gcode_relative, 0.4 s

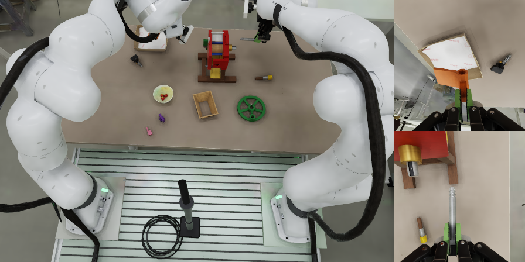R 596 -241 145, 2 22 -97, 100 -6 1, 10. L 615 179 143, 31 38 -87, -93 31 -19, 12. Camera -204 -17 1076, 38 0 -92, 4 -100 1

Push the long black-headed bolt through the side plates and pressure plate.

T1 G91 G1 X-32.1 Y10.1 Z31.0 A0.6 B0.3 C1.4 S0.0
T2 G91 G1 X-9.4 Y-11.5 Z19.1 A6.2 B0.1 C-5.5 S0.3
